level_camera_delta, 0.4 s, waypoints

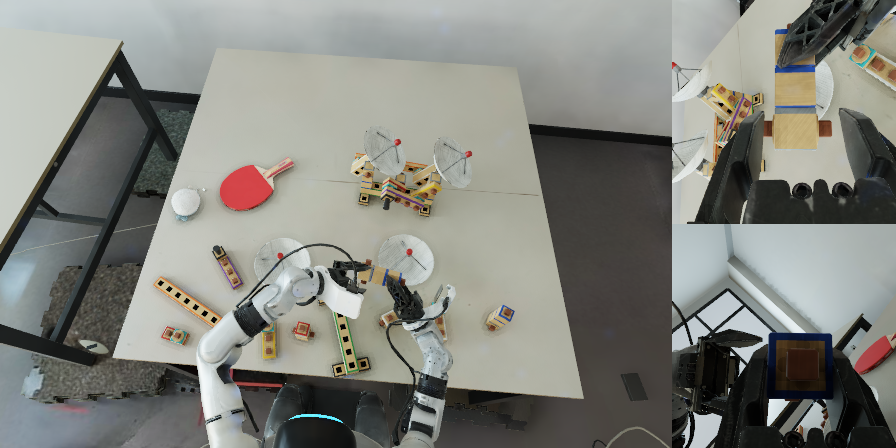R 134 826 306, -53 -44 72, 23 74 63, 31. L 72 807 294, 83 50 26, -17 67 -72, 50. Camera 1050, 1 88 47, 100 -1 0

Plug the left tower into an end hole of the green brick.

R493496500501497501469 L500497500501500499501
